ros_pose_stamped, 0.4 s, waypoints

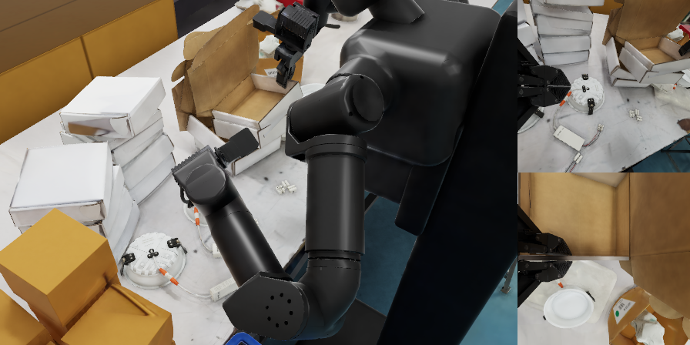R 424 -265 222, 23 -18 -96, -1 -98 18, 9. L 318 210 235, 42 -47 -78, -83 15 -54, 0. Camera -258 772 1040, 43 -57 -70, -80 -60 0
right_pose: {position: {x: 0.4245, y: -0.2649, z: 0.2225}, orientation: {x: 0.989, y: 0.005, z: 0.114, w: 0.090}}
right_gripper: {position: 0.0086}
left_pose: {position: {x: 0.3180, y: 0.2103, z: 0.2351}, orientation: {x: -0.563, y: 0.756, z: -0.332, w: 0.031}}
left_gripper: {position: 0.0000}

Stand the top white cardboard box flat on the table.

right_pose: {position: {x: 0.4365, y: -0.2697, z: 0.2554}, orientation: {x: 0.989, y: 0.002, z: 0.120, w: 0.091}}
right_gripper: {position: 0.0000}
left_pose: {position: {x: 0.3179, y: 0.2104, z: 0.2353}, orientation: {x: -0.562, y: 0.757, z: -0.332, w: 0.031}}
